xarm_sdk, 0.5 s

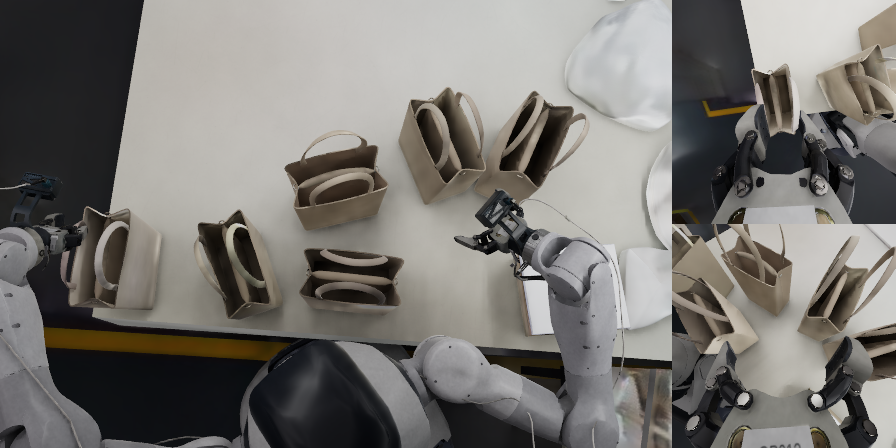R 252 -438 365, 76 33 -56, 40 -92 -1, 126. L 546 323 422, 33 -28 -90, -55 -83 5, 40. Camera 114 -61 1510, 20 -9 -97, -41 -91 0
right.set_servo_cartesian([251.9, -438.1, 365.3, -178.6, -55.8, 22.2])
right.set_gripper_position(850)
left.set_servo_cartesian([546.4, 322.8, 421.6, 176.7, -25.6, -32.3])
left.set_gripper_position(271)

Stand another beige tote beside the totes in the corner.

left.set_servo_cartesian([529.4, 142.3, 469.0, 164.9, -36.4, -19.5])
left.set_gripper_position(270)
